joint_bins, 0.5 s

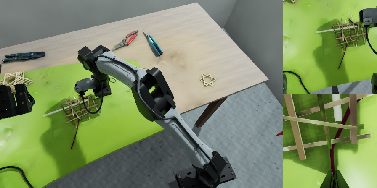R joints 33 152 138 -72 -11 -60, 422 80 18, -5 20 -98, 100 5 -4, 4. L joints 13 77 98 -84 7 11, 275 273 315, 46 0 -89, 0 -100 1, 98. Camera 0 8 717, 48 -13 -87, -26 -96 0

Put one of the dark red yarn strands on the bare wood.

138 120 127 116 176 136 0 128 128 128 128 128 128 255
